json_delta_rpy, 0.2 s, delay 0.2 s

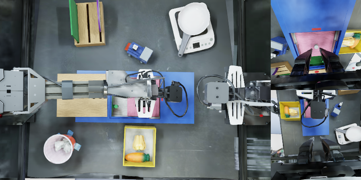R 2 -219 218, 0 45 -89, 100 -2 -1, 21. L 7 -31 98, -6 -3 -100, -100 2 6, 24. Camera -17 -1 848, 6 -1 -100, 0 -100 1

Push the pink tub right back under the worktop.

{"right": {"grip": 0.33}, "left": {"position": {"x": 0.6, "y": 27.8, "z": -5.1}, "rotation": {"roll": -4.1, "pitch": -1.3, "yaw": -0.1}, "grip": 0.00}}
